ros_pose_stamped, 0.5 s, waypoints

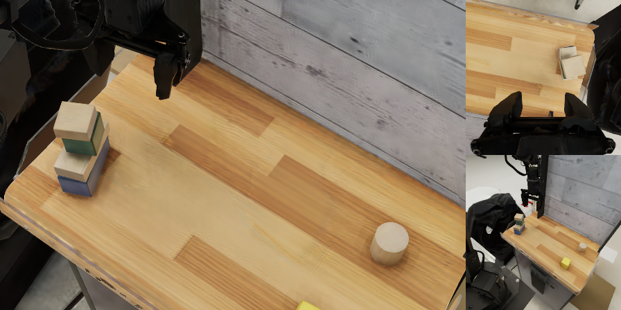R 303 98 137, -9 -4 -100, -14 99 -2, 52. Camera 17 -176 640, 44 27 -86, 53 -85 0
pose: {position: {x: 0.3028, y: 0.0976, z: 0.1371}, orientation: {x: 0.068, y: -0.997, z: 0.015, w: 0.046}}
gripper: {position: 0.0516}

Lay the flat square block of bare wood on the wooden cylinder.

pose: {position: {x: 0.2597, y: 0.1371, z: 0.1127}, orientation: {x: 0.198, y: -0.980, z: -0.003, w: -0.003}}
